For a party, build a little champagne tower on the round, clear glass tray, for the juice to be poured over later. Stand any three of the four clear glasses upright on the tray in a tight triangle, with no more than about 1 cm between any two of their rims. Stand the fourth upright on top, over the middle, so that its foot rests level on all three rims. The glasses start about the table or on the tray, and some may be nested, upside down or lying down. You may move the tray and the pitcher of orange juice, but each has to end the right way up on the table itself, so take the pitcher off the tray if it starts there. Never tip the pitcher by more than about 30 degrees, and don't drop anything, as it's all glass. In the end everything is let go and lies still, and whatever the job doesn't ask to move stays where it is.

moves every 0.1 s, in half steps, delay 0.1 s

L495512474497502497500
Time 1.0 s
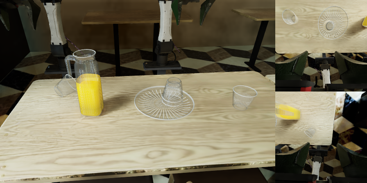C532 R394546437503587452400499492087 L551549451502587451400499493087

L489526447495504497500
L470562418499512496500
L455588397505518497500
L447610387507520498500
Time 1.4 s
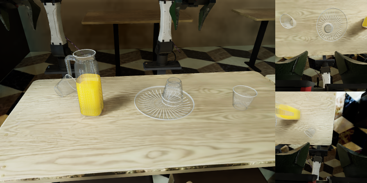C532 R394546437503587452400499492087 L547557443499588453400499501087

L448614385505518497500
L461612413503512497500
L473606439501508498500
L487588470502502499500
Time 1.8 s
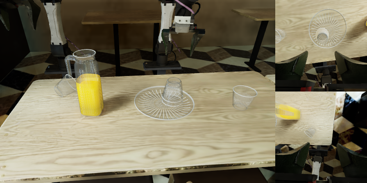C532 R394546437503587452400499492087 L539575431495591460401499510087

L495572486502500499500
L499542489
L498522491
L498508491
